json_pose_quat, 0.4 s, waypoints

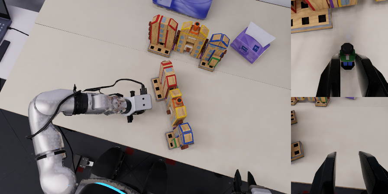R 236 -302 143, 87 24 -43, 25 -97 -2, 30. L 313 73 55, 37 -43 -82, -83 -55 -9, 19. Camera 137 -22 857, 26 12 -96, 43 -90 0
{"right": {"position": [0.236, -0.302, 0.143], "rotation": [0.077, -0.840, -0.100, -0.527], "gripper": 0.030}, "left": {"position": [0.313, 0.073, 0.055], "rotation": [0.102, 0.833, -0.466, 0.281], "gripper": 0.019}}

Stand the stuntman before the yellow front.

{"right": {"position": [0.237, -0.302, 0.143], "gripper": 0.031}, "left": {"position": [0.310, 0.035, 0.067], "rotation": [0.170, 0.804, -0.417, 0.387], "gripper": 0.000}}
